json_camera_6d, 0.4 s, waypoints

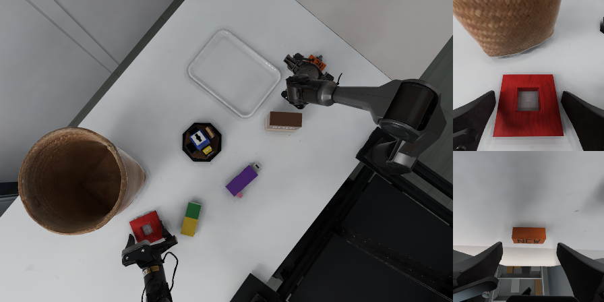R 267 -257 910, 39 -47 79, -81 -59 5, 83. L -244 246 901, -32 -65 69, 92 -39 6, 100. Camera 938, 0 -7 -100
{"right": {"position": [0.267, -0.257, 0.910], "rotation": [-0.443, 0.655, 0.612, -0.806, -0.590, 0.048], "gripper": 0.083}, "left": {"position": [-0.244, 0.246, 0.901], "rotation": [-0.237, -0.655, -0.718, 0.918, -0.393, 0.056], "gripper": 0.100}}

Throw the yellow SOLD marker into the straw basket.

{"right": {"position": [0.267, -0.257, 0.910], "rotation": [-0.443, 0.655, 0.612, -0.806, -0.590, 0.048], "gripper": 0.084}, "left": {"position": [-0.242, 0.288, 0.852], "rotation": [-0.290, -0.668, -0.686, 0.846, -0.514, 0.142], "gripper": 0.046}}
